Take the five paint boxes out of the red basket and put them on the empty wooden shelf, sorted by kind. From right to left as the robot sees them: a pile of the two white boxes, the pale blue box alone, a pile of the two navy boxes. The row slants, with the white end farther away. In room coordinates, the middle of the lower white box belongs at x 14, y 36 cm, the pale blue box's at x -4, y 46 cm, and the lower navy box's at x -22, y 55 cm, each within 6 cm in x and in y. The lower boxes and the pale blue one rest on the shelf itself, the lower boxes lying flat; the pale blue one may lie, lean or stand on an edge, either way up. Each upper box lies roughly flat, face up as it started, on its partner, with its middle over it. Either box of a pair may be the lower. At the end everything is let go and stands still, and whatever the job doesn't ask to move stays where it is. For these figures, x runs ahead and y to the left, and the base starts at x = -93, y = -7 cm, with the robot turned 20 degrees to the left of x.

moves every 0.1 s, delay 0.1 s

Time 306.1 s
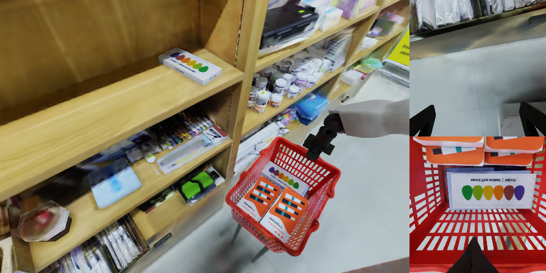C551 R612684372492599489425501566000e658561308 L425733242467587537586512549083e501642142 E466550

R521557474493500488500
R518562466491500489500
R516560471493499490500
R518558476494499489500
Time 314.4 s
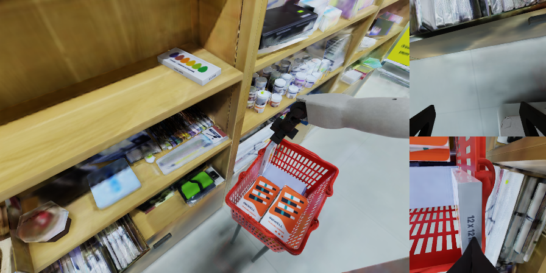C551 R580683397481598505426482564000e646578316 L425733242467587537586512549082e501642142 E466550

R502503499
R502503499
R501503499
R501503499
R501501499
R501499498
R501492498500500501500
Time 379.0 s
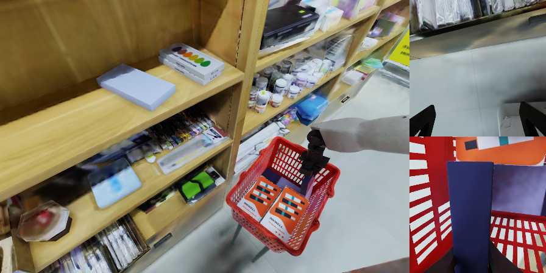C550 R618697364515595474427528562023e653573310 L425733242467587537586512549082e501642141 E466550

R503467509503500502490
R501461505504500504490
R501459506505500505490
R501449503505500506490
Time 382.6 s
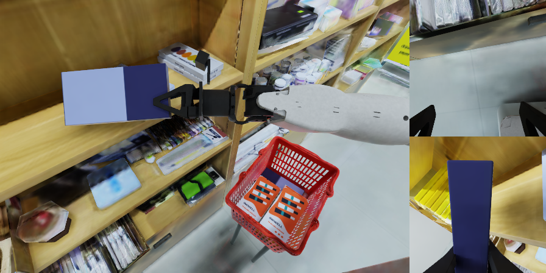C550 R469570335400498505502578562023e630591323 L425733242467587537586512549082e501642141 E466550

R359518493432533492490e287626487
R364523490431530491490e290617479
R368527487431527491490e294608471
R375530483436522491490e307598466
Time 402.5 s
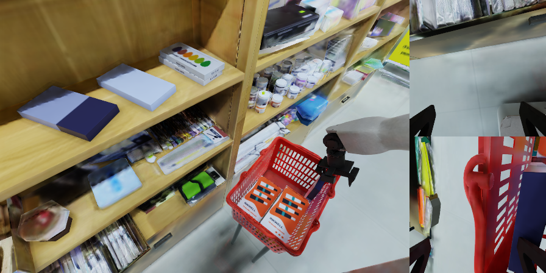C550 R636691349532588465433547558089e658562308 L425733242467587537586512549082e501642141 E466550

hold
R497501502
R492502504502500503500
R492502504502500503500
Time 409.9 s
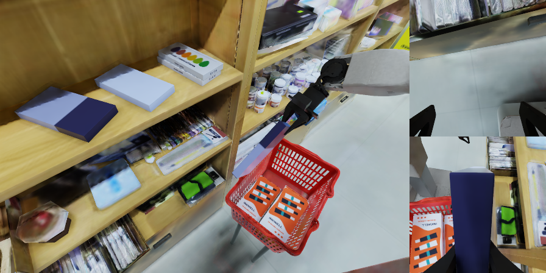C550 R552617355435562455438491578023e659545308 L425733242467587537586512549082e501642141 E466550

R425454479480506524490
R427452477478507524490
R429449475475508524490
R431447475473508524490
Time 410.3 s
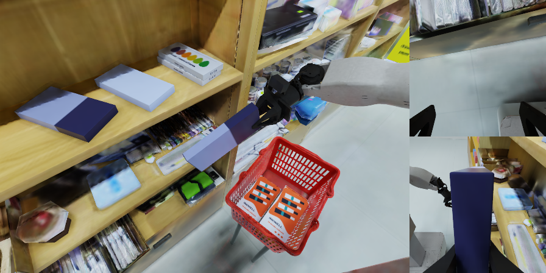C550 R523599347415522451450499586023e654558313 L425733242467587537586512549082e501642141 E466550

R434447474471508522490
R436448474470509520490
R438453478469510516490
R462472486481505509490e483538504
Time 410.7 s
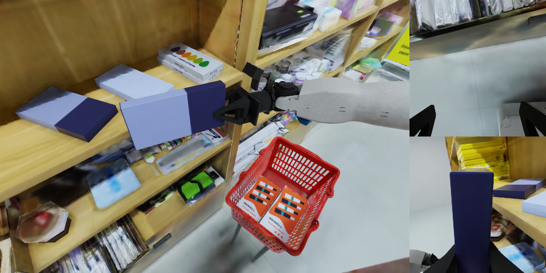C550 R497580339408481467462525589023e647573317 L425733242467587537586512549082e501642141 E466550

R466476488483505508490e481540502
R475482493485506506490
R464486493479508503490
R471487490484505502490
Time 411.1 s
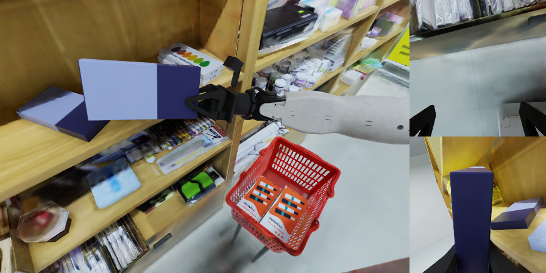C550 R484573337406470482470543585023e640586319 L425733242467587537586512549082e501642141 E466550

R467483493483507503490
R471481494485506503490
R466481496482507501490
R471485494484505500490
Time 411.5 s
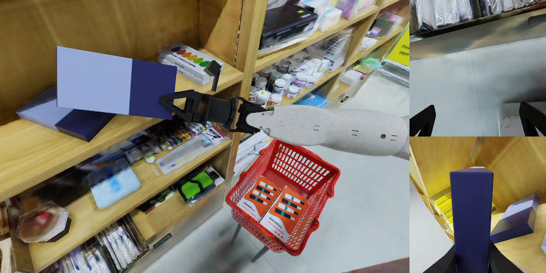C550 R471570337405470501481563575023e630597320 L425733242467587537586512549082e501642141 E466550

R469485495483506500490e464534502
R472485494485505499490e464532501
R468487495481506498490e456533502
R472489491484504498490
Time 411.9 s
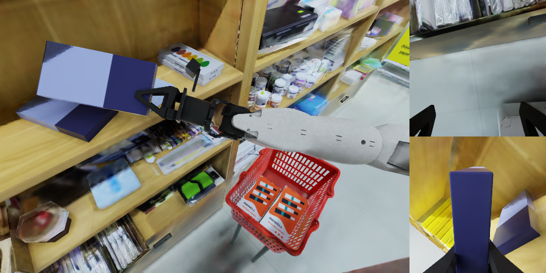C550 R459569337404479518493580559023e617608321 L425733242467587537586512549082e501642141 E466550

R463487493479507497490
R454490496471510493490
R445493496463512491490e402532502
R445495491463509491490e399530497
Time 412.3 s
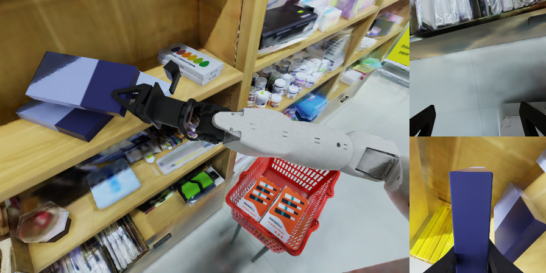C550 R448569338406494533506593535023e599616322 L425733242467587537586512549082e501642141 E466550

R447498491463509490490e398525494
R453499491466508491490e409518493
R458497490470507493490e419511494
R464499491479504496490e439508494
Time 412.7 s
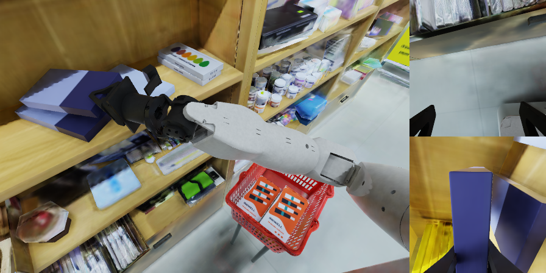C550 R436572337410515541519598504023e578622321 L425733242467587537586512549082e501642141 E466550

R471501494488501500490e460507493
R484504497497499502490
R496509500
R501509503
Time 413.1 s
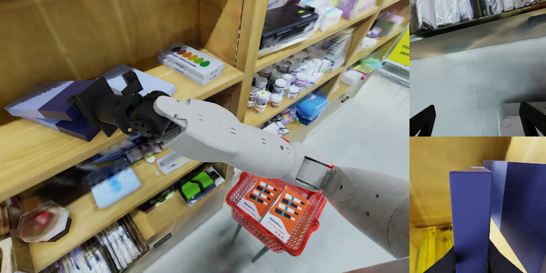C550 R428573336410520539519598493023e566624319 L425733242467587537586512549082e501642141 E466550

R501511502
R501510501500501499514
R501509501499500498506
R500506502499500496515e496500500
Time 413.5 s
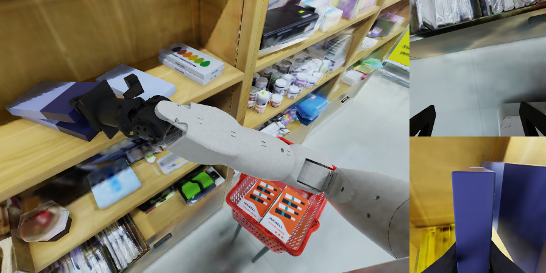C550 R428576336410520540519598494031e567625318 L425733242467587537586512549082e501642141 E466550

R499505502498500494510e493497504
R498505502498500493513
R496502501498500494508
R498499500
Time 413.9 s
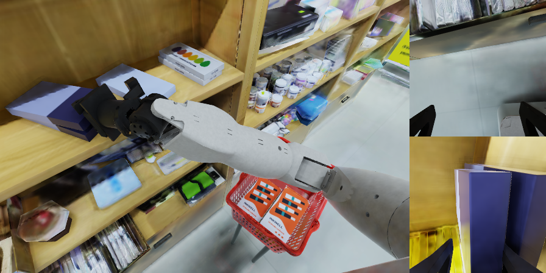C550 R428580337414531540530595491046e565624319 L425733242467587537586512549082e501642141 E466550

R499497499
hold
hold
R502501498498500496505
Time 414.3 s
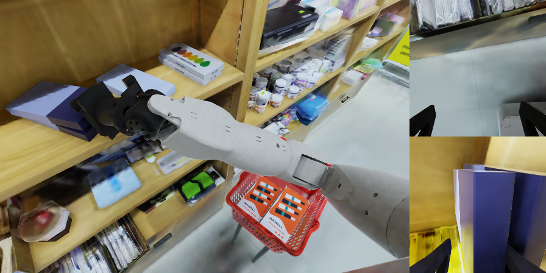C550 R427579337414532540530595491047e564621321 L425733242467587537586512549082e501642141 E466550

R505502497497500491505
R513497495499500495500
R522493499
R533498495e534493509
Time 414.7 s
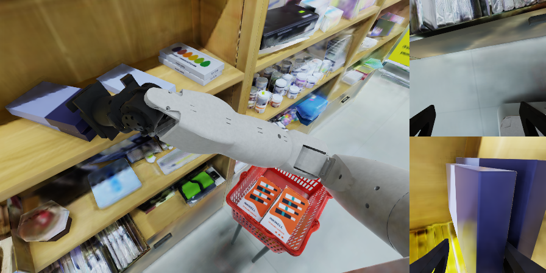C550 R431577335416538538536593489051e567617326 L425733242467587537586512549082e501642141 E466550

R538504490e541492508
R548498488
R553498486
R551493484
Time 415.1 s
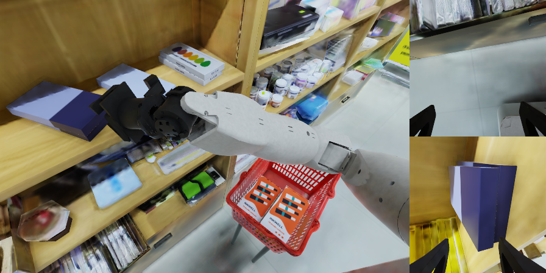C550 R448575329415537538535593489051e582613328 L425733242467587537586512549082e501642141 E466550

R547490484
R528493491
R511498499
R501503502
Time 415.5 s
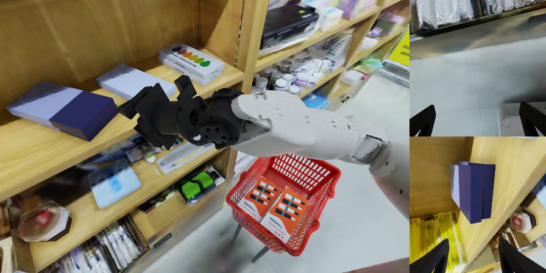C550 R460572325416537539536593489051e595607330 L425733242467587537586512549082e501642141 E466550

R500503500
R500503500
R500502500
hold
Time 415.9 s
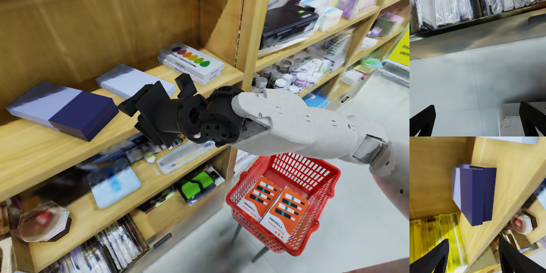C550 R460572325416537539536593489051e595607331 L425733242467587537586512549082e501642141 E466550

hold
hold
hold
hold
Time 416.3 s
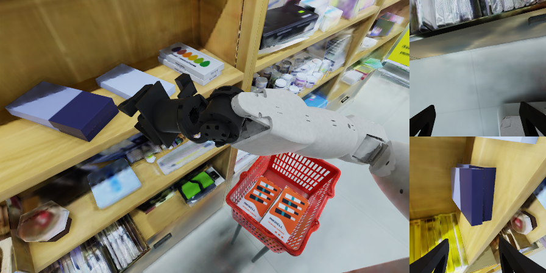C550 R460572325416537539536593489051e595607331 L425733242467587537586512549082e501642141 E466550

hold
hold
hold
hold
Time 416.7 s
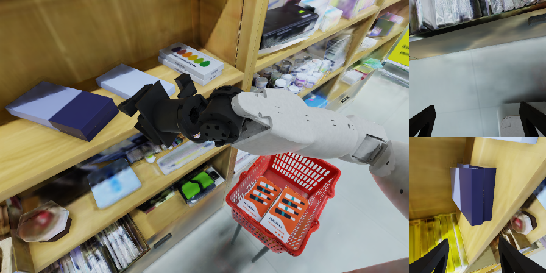C550 R460572325416538539536593489051e595607331 L425733242467587537586512549082e501642141 E466550

done
